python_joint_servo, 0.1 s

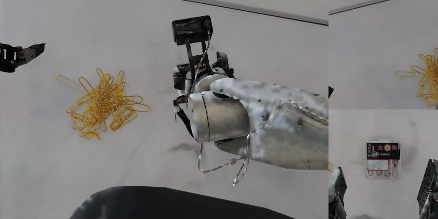R joints 11 -71 -32 -98 37 49 6, 479 -8 143, 56 20 -80, 35 -94 1, 85. L joints 88 -75 -112 -119 56 -26 -64, 458 340 233, 80 -24 -55, -28 -96 0, 120. Camera 175 6 1032, 23 4 -97, 17 -98 0
right.servo_j([0.184, -1.241, -0.552, -1.709, 0.649, 0.853, 0.097])
right.gripper.move(0.085)
left.servo_j([1.533, -1.313, -1.959, -2.069, 0.978, -0.446, -1.116])
left.gripper.move(0.120)

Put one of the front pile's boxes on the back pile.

right.servo_j([0.198, -1.232, -0.546, -1.730, 0.654, 0.861, 0.101])
